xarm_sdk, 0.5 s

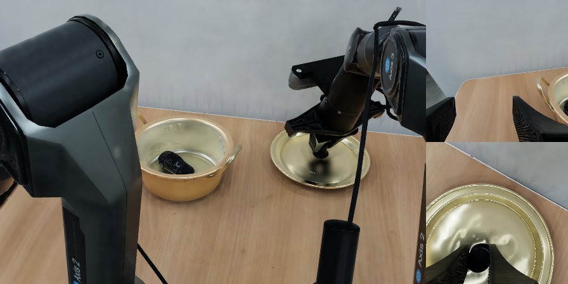R 455 -52 42, 33 20 -92, 51 -86 -1, 22. L 289 335 159, 94 15 -31, 9 -98 -20, 60. Camera -269 -5 590, 77 15 -62, 19 -98 0
right.set_servo_cartesian([455.1, -51.6, 42.0, -179.7, -22.4, 30.3])
right.set_gripper_position(187)
left.set_servo_cartesian([289.2, 335.2, 158.7, -147.1, -68.3, -25.9])
left.set_gripper_position(512)

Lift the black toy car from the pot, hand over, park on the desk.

right.set_servo_cartesian([454.9, -51.3, 46.4, -179.7, -22.4, 30.3])
right.set_gripper_position(431)
left.set_servo_cartesian([289.2, 335.1, 158.7, -147.1, -68.2, -26.0])
left.set_gripper_position(518)
